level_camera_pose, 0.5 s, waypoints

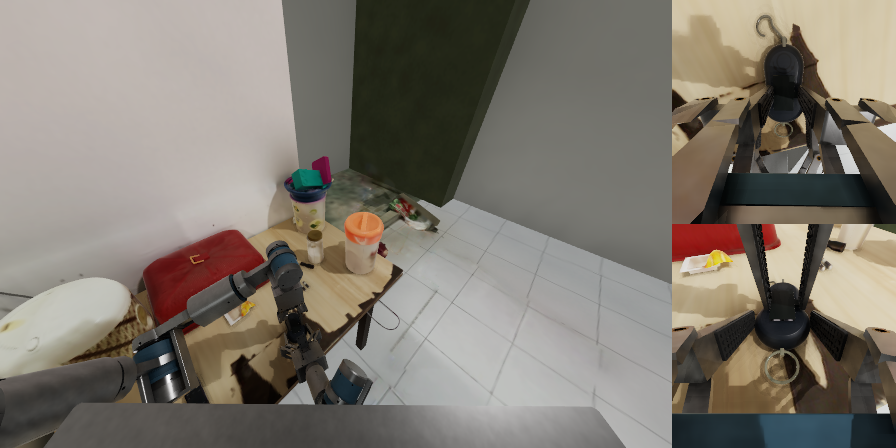R -135 758 367, -36 58 73, 90 1 44, 69. L -140 734 384, 1 100 1, 90 -1 44, 33. Base. Camera 777, 0 61 79, 100 0 0
R466689342464558573590501544069 L465683346501600501590499544033 B500500500

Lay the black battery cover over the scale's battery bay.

R466689342464558573590501544028 L465684346501600501590499544028
